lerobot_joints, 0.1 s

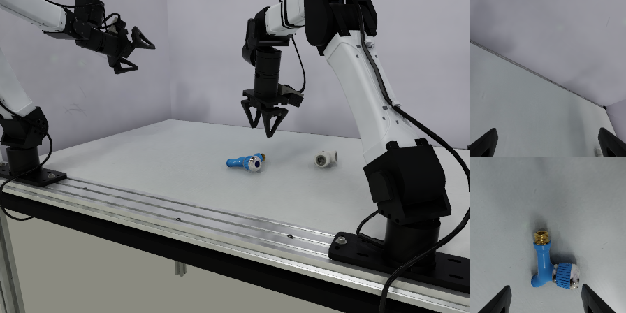R joints 47 130 119 -67 1 76, 339 -45 101, 15 13 -98, -47 -86 -19, 62. L joints 5 68 49 0 22 -35, 395 372 269, 91 -30 -30, -4 -77 64, 94. Camera -486 -391 294, 85 44 -29, 46 -89 0
{"right_j1.pos": 47.3, "right_j2.pos": 129.8, "right_j3.pos": 118.8, "right_j4.pos": -66.8, "right_j5.pos": 1.0, "right_j6.pos": 75.6, "right_grip.pos": 66, "left_j1.pos": 4.8, "left_j2.pos": 68.4, "left_j3.pos": 48.9, "left_j4.pos": 0.4, "left_j5.pos": 21.9, "left_j6.pos": -34.8, "left_grip.pos": 100}

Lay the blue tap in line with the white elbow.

{"right_j1.pos": 48.6, "right_j2.pos": 132.1, "right_j3.pos": 122.9, "right_j4.pos": -67.7, "right_j5.pos": 2.8, "right_j6.pos": 74.5, "right_grip.pos": 66, "left_j1.pos": 4.8, "left_j2.pos": 68.4, "left_j3.pos": 48.9, "left_j4.pos": 0.4, "left_j5.pos": 21.9, "left_j6.pos": -34.8, "left_grip.pos": 100}
